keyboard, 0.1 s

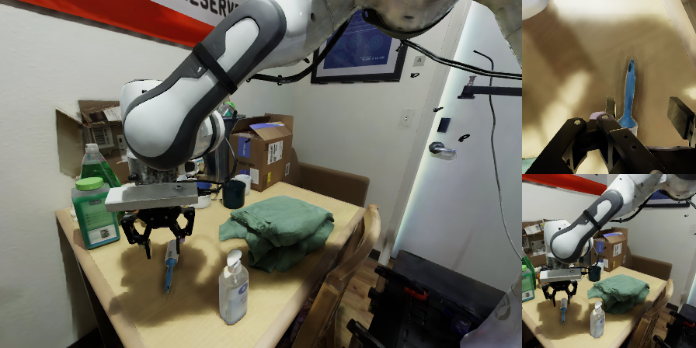R -200 321 372, 2 100 -6, -95 0 -33, 52. Camera 424, 2 33 94, 100 -5 0

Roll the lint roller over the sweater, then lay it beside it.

> x1
